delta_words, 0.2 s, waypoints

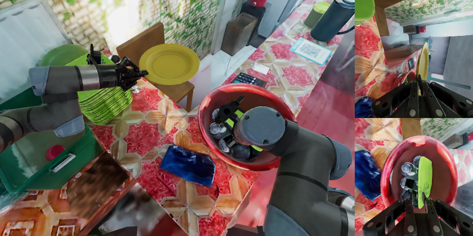R 235 562 248, 24 91 34, 72 -40 57, 30. L -122 451 447, 78 40 49, 30 -92 26, 5. Camera 765, 0 87 49, 100 0 0

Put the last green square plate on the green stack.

R left 9 down 8 away 9 tipaway 1 tipright 1 close 1 L left 119 up 3 away 29 tipaway 1 ccw 11 tipright 1 close 4
